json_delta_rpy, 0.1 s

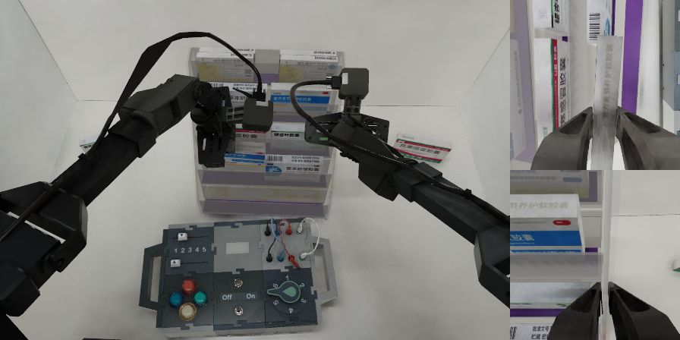R 486 -148 227, 70 -1 -71, -1 -100 1, 4. L 428 73 235, 18 -25 -95, -98 4 -19, 17. Camera 14 7 862, 49 2 -87, 3 -100 0

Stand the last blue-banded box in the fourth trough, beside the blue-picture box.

{"right": {"grip": 0.00}, "left": {"position": {"x": 0.6, "y": 0.0, "z": 0.3}, "grip": 0.17}}
